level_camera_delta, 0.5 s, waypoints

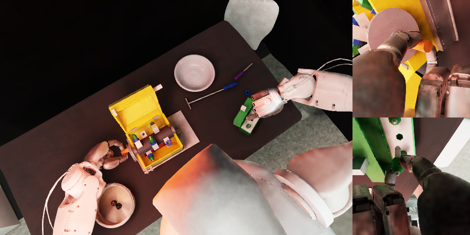R 310 941 272, -8 100 0, 100 8 4, 14, tips -48 -82 193, -47 -104 195, -28 -77 96, -8 -81 89, 10 -88 81. L -196 944 132, 64 76 11, -57 37 74, 15, tips -49 81 192, -48 104 192, -29 79 95, -10 81 92, 9 87 81. Camera 1038, 0 96 27, 100 0 0

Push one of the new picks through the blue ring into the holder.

R465438481498499499486 L499500500500499501485t500500500
